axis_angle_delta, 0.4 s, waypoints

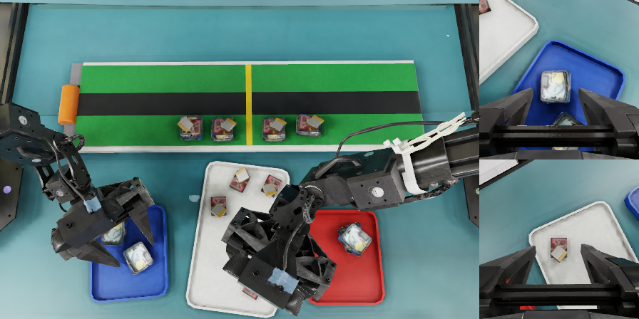R -140 -26 63, -52 32 -79, 52 85 0, 54. L -92 175 23, -61 -42 -67, -57 82 0, 57. Camera -133 0 685, 28 0 -96, 0 -100 0

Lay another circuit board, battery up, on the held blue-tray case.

right position: 0.0 0.0 -0.4; gripper: 4.1
left position: 0.0 -0.1 0.0; rotation: -0.96 -0.24 -0.12 0.3; gripper: 0.0
